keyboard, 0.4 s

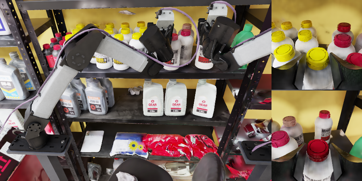R 288 284 765, 26 -16 95, 96 -3 -26, 48. L 73 294 794, -7 -20 98, 99 6 9, 48. Camera 450, -2 59 80, 100 4 0

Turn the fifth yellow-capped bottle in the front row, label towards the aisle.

R> f7 k2 q9 l3 x17 L> d4 f32 k3 q1 j3 x14
